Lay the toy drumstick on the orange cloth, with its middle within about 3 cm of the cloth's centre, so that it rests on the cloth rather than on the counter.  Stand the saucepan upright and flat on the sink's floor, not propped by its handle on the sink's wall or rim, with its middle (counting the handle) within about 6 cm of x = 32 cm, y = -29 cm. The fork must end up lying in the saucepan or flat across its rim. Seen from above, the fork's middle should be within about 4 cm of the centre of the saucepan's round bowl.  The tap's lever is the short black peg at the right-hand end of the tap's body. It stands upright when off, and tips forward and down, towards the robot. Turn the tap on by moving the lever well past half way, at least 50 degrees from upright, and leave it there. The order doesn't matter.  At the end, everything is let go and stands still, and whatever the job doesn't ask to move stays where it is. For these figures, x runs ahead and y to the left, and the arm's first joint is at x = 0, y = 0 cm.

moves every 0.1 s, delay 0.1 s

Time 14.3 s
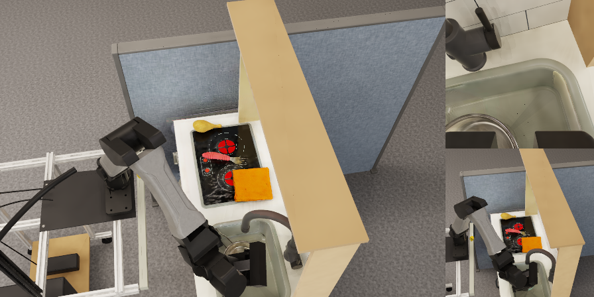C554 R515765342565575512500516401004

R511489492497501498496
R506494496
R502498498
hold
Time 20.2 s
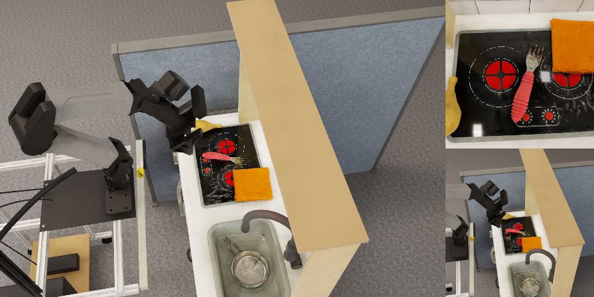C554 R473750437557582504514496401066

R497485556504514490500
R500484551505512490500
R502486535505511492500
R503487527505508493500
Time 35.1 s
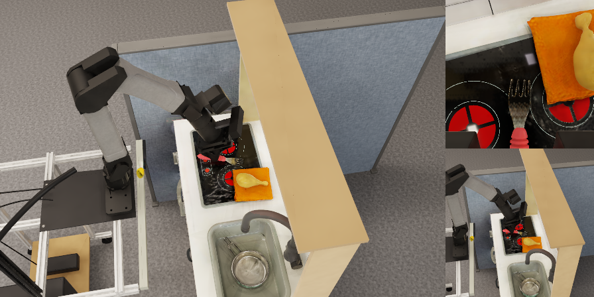C554 R491762430545589492490495401018

R490454469505500493490
R492464452505500492504
R487478439504497494500
R478490435503494498500
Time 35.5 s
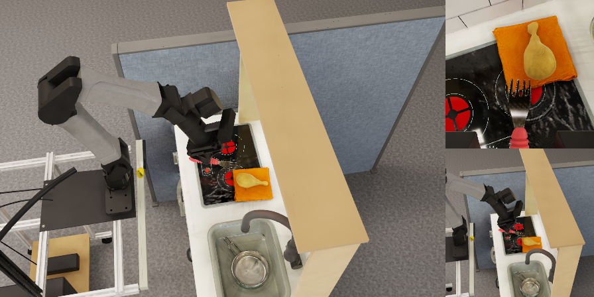C554 R488751414549587492482501402018

R482493434503491498490
R487493436503488497490
R494494436503486496504
R501495435503485496500
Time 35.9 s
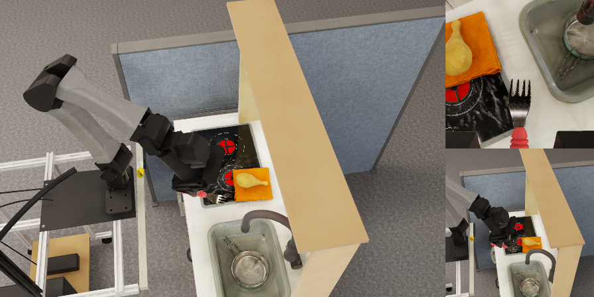C554 R480752390546589496478507403018

R513492431502485494500
R522488425499486491490
R523488423499488491490
R522490422499489492504
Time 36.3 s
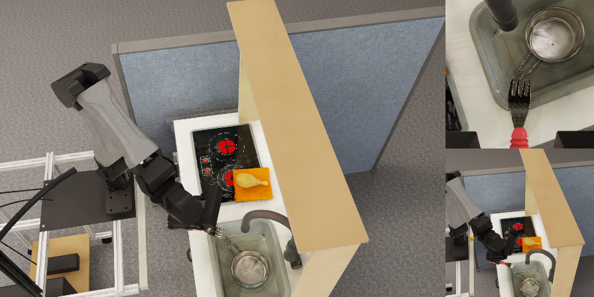C554 R481755367547588505483515403018

R531494432498491493500
R539497442497492493500
R549499467497494494490
R555501485497497495490
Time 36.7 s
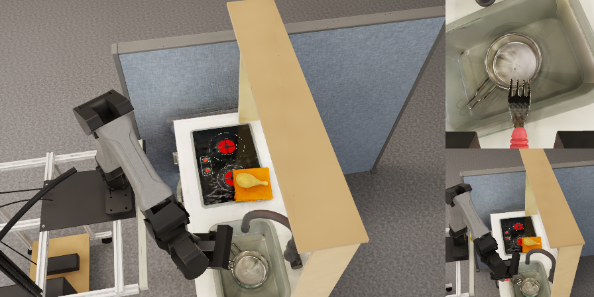C554 R490758348550586510489518402018

R556500500497498497504
R554499506
R541497502498502499500
R531495497497504499490
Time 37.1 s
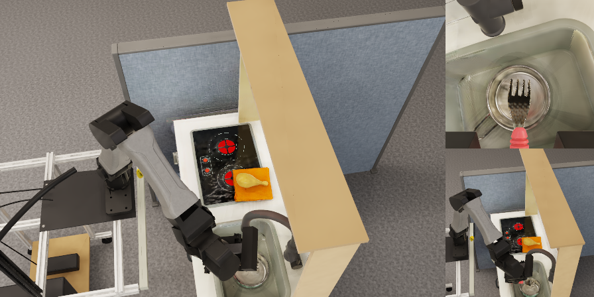C554 R505762352551585513495518402018

R520492493497504499490
R514490491497503499504
R512489490496503498500
R512489491496502498500
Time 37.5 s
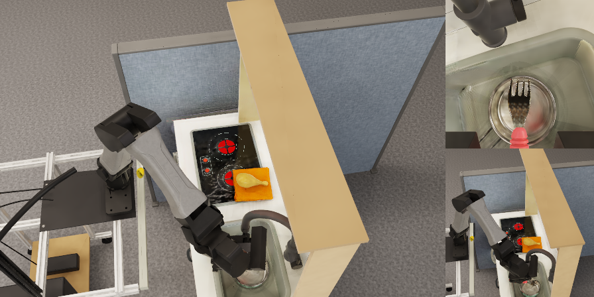C554 R507763352550586512493518402018

R511489492496502499490
R510490493497501499490
R509491494497501499504
R505495497
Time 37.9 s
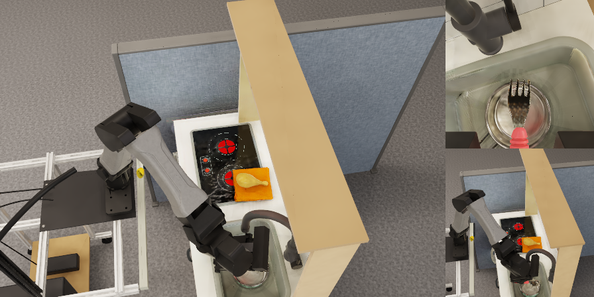C554 R510760350552585509491515402018

R501498499
R501499499500500500490
hold
R501499500500500500504
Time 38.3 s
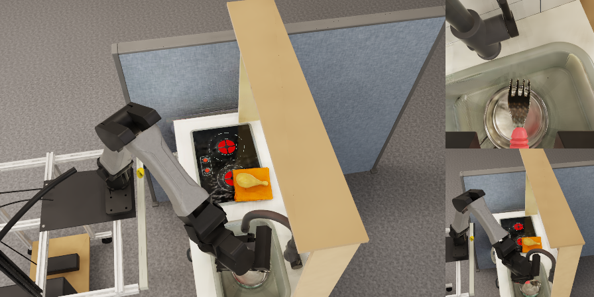C554 R510760350552585508491514401018

hold
hold
R500501501500500500490
hold
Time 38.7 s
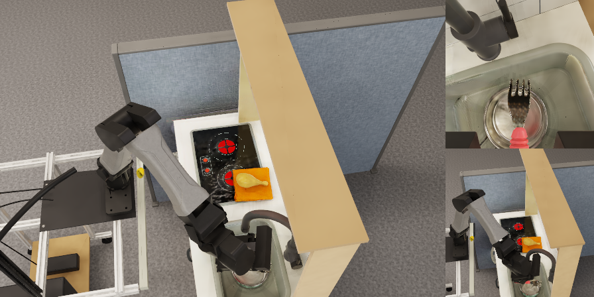C554 R510760350552585508491515401018

R504512504500503500504
R508523506500507500500
R504530510502508501500
R494536515505507505490
